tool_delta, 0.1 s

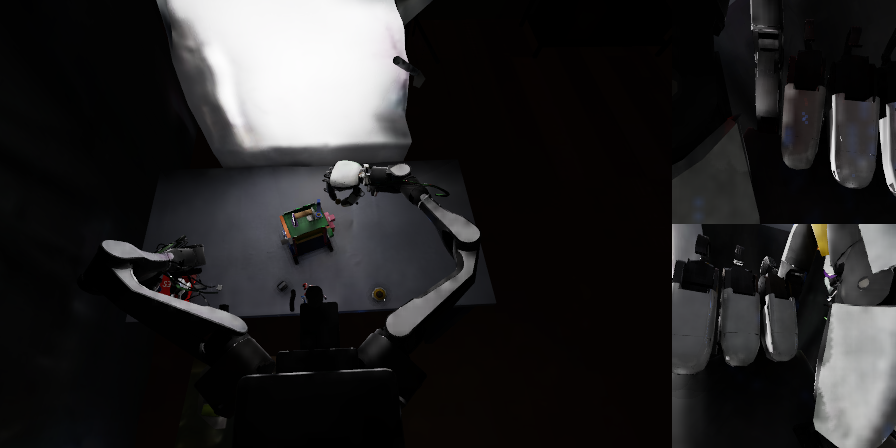R 20 1028 655, -41 78 -48, 87 18 -46, 15, tips 40 94 69, 41 53 75, 24 76 9, 40 74 -4, 55 73 -17. L -519 1122 381, 2 98 18, -100 0 7, 29, tips 32 -98 73, 32 -43 75, 19 -71 12, 33 -72 -1, 47 -71 -13. Camera 1194, 1 88 48, 100 -1 0

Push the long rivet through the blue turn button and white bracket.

R486488500508485509485t500500500m500500500l500500500 L500500500500500500505t500500500i500499500r500500500
